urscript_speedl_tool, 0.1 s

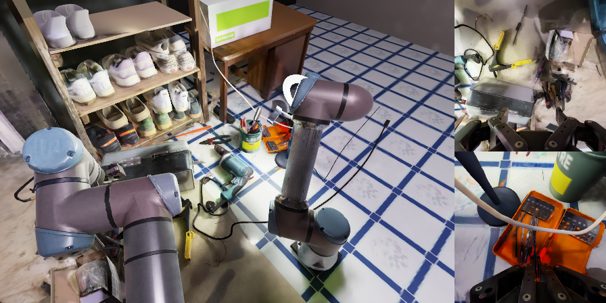R 357 901 1024, -19 96 -18, -67 1 74, 5. L -348 546 384, -25 89 39, -85 0 -53, 87. Camera 961, 0 72 69, 100 0 0

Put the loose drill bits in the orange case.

speedl(in_tool([-0.018, 0.000, 0.079, 0.04, -0.01, 0.00]), a=5) # right
rq_move(255) # right
speedl(in_tool([0.000, 0.000, 0.000, 0.00, 0.00, 0.00]), a=5) # left
rq_move(1) # left
